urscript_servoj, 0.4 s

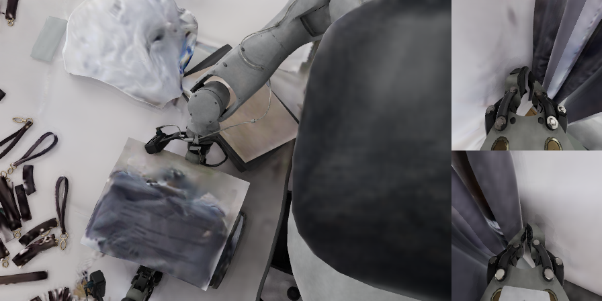R joints -42 -47 11 -91 30 16 30, 342 -24 15, 7 73 -68, -7 -68 -73, 0. L joints 44 -42 -23 -67 -23 -16 -60, 367 200 15, -7 -74 -67, -7 -67 74, 0. Camera 217 62 944, 6 -21 -98, -96 -27 0
servoj([-0.7248, -0.8129, 0.1933, -1.5892, 0.5202, 0.2821, 0.5284]) # right
rq_move(255) # right
servoj([0.7684, -0.7405, -0.4017, -1.1679, -0.4013, -0.2745, -1.0496]) # left
rq_move(255) # left

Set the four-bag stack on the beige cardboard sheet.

servoj([-0.7154, -0.8511, 0.1887, -1.5550, 0.5146, 0.2842, 0.5356]) # right
servoj([0.7762, -0.7514, -0.3983, -1.1814, -0.3950, -0.2558, -1.0257]) # left
